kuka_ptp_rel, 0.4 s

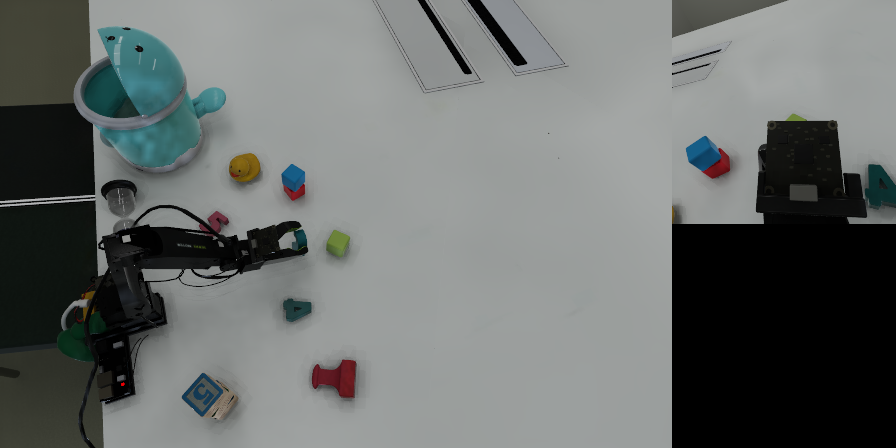R joints -5 15 35 -24 -16, 201 23 53, 90 7 -43, -4 -97 -25, 25. Camera 148 -200 523, 21 43 -88, 94 -34 6

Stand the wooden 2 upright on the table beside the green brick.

PTP_REL {A1 1.22, A2 10.99, A3 1.95, A4 -21.22, A5 -1.98}
GRIP(0.0)
